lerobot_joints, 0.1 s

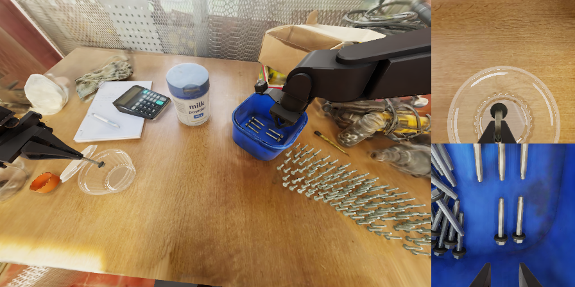R joints -98 37 116 -117 -88 -30 71, 498 -161 92, 11 -12 -99, 76 -63 16, 20. L joints 85 -94 -94 106 44 -76 2, 333 341 138, -3 -74 -67, -100 4 0, 4. Torso joints 124. Base. Camera 218 26 410, 52 2 -85, 6 -100 1
{"right_j1.pos": -98.0, "right_j2.pos": 37.1, "right_j3.pos": 115.8, "right_j4.pos": -117.4, "right_j5.pos": -87.9, "right_j6.pos": -30.3, "right_j7.pos": 71.5, "right_grip.pos": 20, "left_j1.pos": 84.6, "left_j2.pos": -93.7, "left_j3.pos": -94.3, "left_j4.pos": 105.8, "left_j5.pos": 44.3, "left_j6.pos": -76.4, "left_j7.pos": 1.7, "left_grip.pos": 4, "t1.pos": 123.9, "forward.pos": 0.0, "left.pos": 0.0, "turn_left.pos": 0.0}

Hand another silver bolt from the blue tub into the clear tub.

{"right_j1.pos": -97.2, "right_j2.pos": 36.8, "right_j3.pos": 116.0, "right_j4.pos": -116.5, "right_j5.pos": -87.7, "right_j6.pos": -30.1, "right_j7.pos": 71.0, "right_grip.pos": 20, "left_j1.pos": 84.6, "left_j2.pos": -93.7, "left_j3.pos": -94.3, "left_j4.pos": 105.7, "left_j5.pos": 44.7, "left_j6.pos": -76.4, "left_j7.pos": 1.9, "left_grip.pos": 0, "t1.pos": 123.9, "forward.pos": -0.2, "left.pos": -0.1, "turn_left.pos": 0.0}
